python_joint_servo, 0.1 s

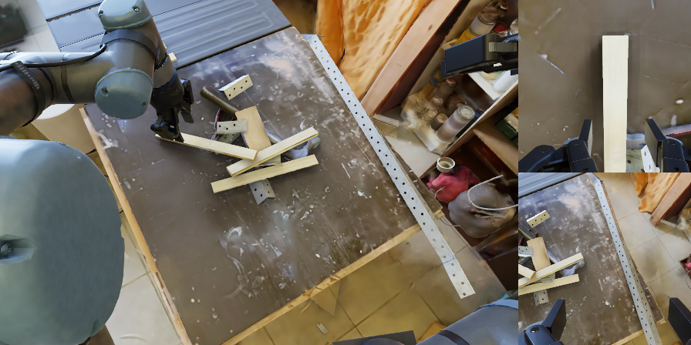R joints -73 -53 -112 -77 82 15, 369 -347 439, 49 -1 -87, -2 -100 -1, 87. L joints -94 -114 -102 -57 80 -68, 558 59 67, -8 -17 -98, 89 -45 0, 49. Camera 91 -13 779, 43 -11 -90, -13 -99 6
right.servo_j([-1.280, -0.929, -1.950, -1.340, 1.429, 0.266])
right.gripper.move(0.087)
left.servo_j([-1.649, -1.995, -1.783, -1.003, 1.402, -1.188])
left.gripper.move(0.049)

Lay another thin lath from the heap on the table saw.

right.gripper.move(0.088)
left.servo_j([-1.659, -2.044, -1.812, -0.928, 1.402, -1.199])
left.gripper.move(0.048)
